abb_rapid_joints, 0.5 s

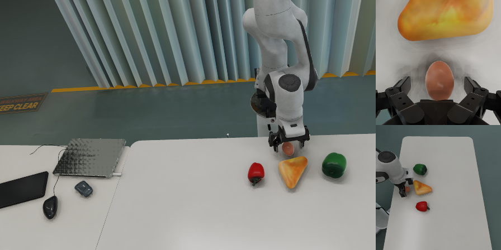R joints -21 14 18 -155 -17 167 -38, 400 9 18, 0 1 -100, 12 -99 -1, 85. Camera 1228 -120 1028, -69 -20 -70, -7 98 -20
MoveAbsJ [-21.1,13.5,18.3,-154.6,-17.3,166.9,-38.3], vmax, fine, tool0;
g_MoveTo 85.0;

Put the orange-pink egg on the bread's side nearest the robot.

MoveAbsJ [-21.8,12.6,19.1,-154.9,-16.4,166.4,-39.1], vmax, fine, tool0;
g_MoveTo 84.6;
